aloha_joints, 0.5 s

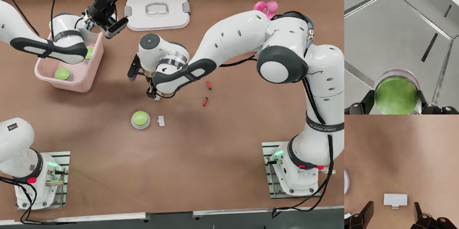R joints 43 34 17 -105 -16 138 -1, 332 28 57, 0 0 -100, 94 -34 0, 64. L joints 29 31 -58 -126 -120 79 -60, 473 106 526, 1 -63 78, 81 -45 -38, 66. Camera -272 -23 1195, 39 -1 -92, -5 -100 -1
[0.509, 0.538, -1.012, -2.191, -2.094, 1.372, -1.055, 0.78, 0.746, 0.600, 0.301, -1.831, -0.285, 2.413, -0.013, 0.76]

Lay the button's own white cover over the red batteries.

[0.506, 0.545, -1.010, -2.185, -2.092, 1.369, -1.053, 0.31, 0.747, 0.605, 0.300, -1.833, -0.288, 2.418, -0.011, 0.76]
